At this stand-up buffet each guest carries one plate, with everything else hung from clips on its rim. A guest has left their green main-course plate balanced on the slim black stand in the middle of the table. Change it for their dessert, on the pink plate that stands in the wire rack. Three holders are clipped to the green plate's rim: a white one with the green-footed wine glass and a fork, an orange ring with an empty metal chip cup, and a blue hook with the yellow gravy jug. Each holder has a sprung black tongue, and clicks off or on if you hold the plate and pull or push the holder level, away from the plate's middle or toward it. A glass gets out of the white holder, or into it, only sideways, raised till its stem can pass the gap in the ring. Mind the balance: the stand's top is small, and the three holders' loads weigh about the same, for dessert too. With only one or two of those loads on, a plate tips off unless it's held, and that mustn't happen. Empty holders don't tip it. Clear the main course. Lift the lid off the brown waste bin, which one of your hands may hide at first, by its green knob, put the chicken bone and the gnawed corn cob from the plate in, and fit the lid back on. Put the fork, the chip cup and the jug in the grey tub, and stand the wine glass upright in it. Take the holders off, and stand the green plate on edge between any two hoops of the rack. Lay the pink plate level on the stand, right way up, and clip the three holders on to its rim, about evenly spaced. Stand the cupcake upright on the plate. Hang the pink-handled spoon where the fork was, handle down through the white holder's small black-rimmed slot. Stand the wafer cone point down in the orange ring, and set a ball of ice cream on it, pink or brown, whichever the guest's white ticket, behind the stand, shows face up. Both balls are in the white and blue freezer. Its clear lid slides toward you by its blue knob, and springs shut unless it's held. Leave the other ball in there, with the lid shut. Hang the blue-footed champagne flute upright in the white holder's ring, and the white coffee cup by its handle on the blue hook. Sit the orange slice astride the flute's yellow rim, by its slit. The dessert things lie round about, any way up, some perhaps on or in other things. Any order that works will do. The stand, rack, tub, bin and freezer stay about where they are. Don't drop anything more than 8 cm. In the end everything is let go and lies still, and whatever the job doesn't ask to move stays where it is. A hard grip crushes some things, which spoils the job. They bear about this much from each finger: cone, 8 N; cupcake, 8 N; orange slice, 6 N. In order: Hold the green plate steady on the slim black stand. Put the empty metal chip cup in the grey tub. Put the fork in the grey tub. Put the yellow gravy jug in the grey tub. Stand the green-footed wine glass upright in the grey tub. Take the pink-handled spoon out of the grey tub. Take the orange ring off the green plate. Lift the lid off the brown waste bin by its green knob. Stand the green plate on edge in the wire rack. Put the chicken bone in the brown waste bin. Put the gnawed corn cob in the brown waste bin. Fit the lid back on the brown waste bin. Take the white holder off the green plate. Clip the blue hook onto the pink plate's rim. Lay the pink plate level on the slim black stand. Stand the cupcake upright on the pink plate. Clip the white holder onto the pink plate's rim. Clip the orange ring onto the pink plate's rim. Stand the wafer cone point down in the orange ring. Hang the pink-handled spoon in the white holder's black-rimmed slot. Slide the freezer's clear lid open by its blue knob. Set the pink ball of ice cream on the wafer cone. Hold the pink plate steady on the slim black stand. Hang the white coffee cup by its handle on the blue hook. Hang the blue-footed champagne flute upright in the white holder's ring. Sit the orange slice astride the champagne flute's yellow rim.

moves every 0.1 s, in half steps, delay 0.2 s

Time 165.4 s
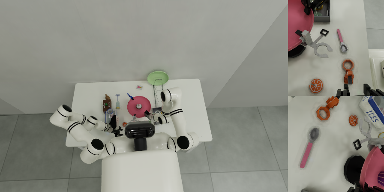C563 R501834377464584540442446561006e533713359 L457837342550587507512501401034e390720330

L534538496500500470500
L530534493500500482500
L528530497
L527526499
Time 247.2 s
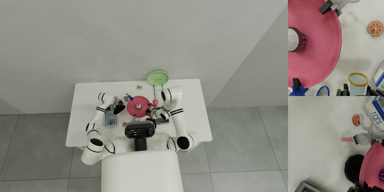C563 R503834380462586534436449558006e534709359 L450835394520595523426530439034e419770326

L530464428480460466490
L529468426480460466490e488526452
L528470424480460467490e487526446
L524474426481460469490
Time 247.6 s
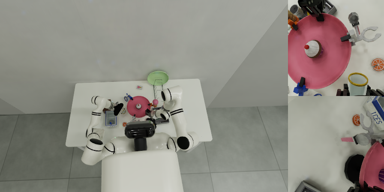C563 R503834380462586534436449558006e534709359 L456827379537591518458534416034e419775318

L524476431480458467490
L527480436480458467490
L525484439479458468490e501522425
L524490442479458468490e497518418
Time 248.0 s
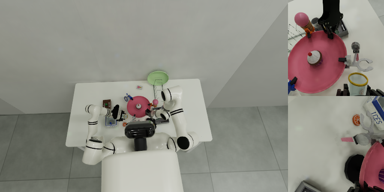C563 R503834380462586534436449558006e534709359 L461821365552583520494526404034e420781305

L518494445480458470490
L520496449480456470490
L521496450480456470490
L513498468486474482490e514500441
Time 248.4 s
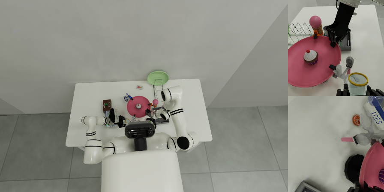C563 R503834380462586534436449558006e534709359 L466819354562574526529508405034e423785291

L504498491495494496490e485496476
hold
hold
hold
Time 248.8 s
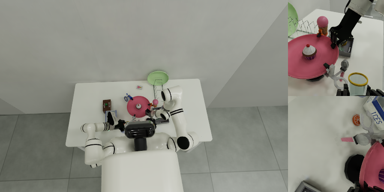C563 R503834380462586534436449558006e534709359 L467819350565571529540500408034e426785281

hold
L485520492509500479490
L471542484519500458490
L455556479514492454490
L463546481514494454490e449484481
L474534489508496468490e447486499
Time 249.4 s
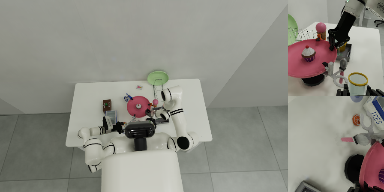C563 R503834380462586534436449558006e534709359 L463826348579551535538503408034e424784276

L478526493501496484490
L495520498502500492490
L497524499
L500520500
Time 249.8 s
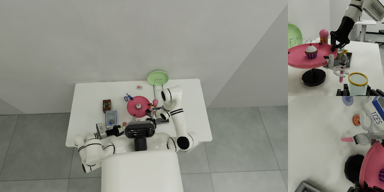C563 R503834380462586534436449558006e534709359 L459832346585536538540501408034e418782276

L500518500
L500510500e487496498
Le488496495
hold
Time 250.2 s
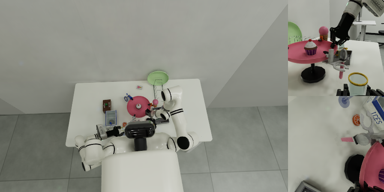C563 R503834380462586534436449558006e534709359 L460836346585536538540501408034e417782277

hold
hold
L499500498499498498514
L499500498499500498511
L500500500500500500509
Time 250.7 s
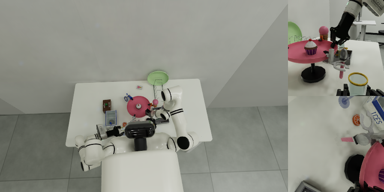C563 R503834380462586534436449558006e534709359 L459836346585535538541501409035e416782277

hold
hold
hold
L479494491
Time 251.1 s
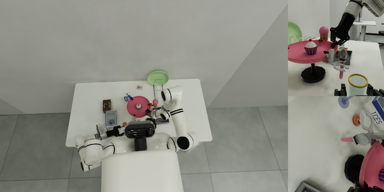C563 R503834380462586534436449558006e534709359 L460835346585535538540501409044e415782277

L461486482
L456480480501502502500
L464480483502504504500
L477482490503508505500
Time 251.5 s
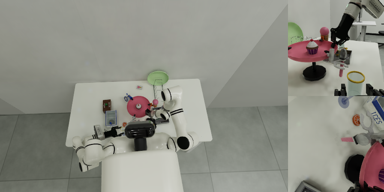C563 R503834380462586534436449558006e534709359 L454833344585536538540501408044e413781276

L489482497506512506500
L505472504512526514500
L514464509516536521500
L518456513521544527495
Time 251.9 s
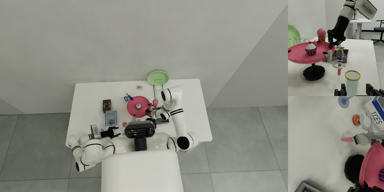C563 R503834380462586534436449558006e534709359 L451829343587539531531507405044e408779278

L518456513523548531495
L518458517525550530500
L520464521525550530500
L521470527526550532500
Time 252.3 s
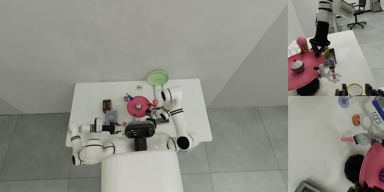C563 R503834380462586534436449558006e534709359 L455820346584554510496525403039e402776289

L522474529526550532500
L522478533526548532500
L524480537528548531500
L523482540527548529500
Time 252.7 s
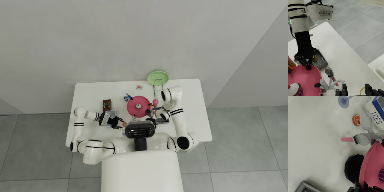C563 R503834380462586534436449558006e534709359 L460815352570571494457536418039e400770307

L523486540525550530500
L524490537526548532495
L528492535526548532495
L528496531524548533500
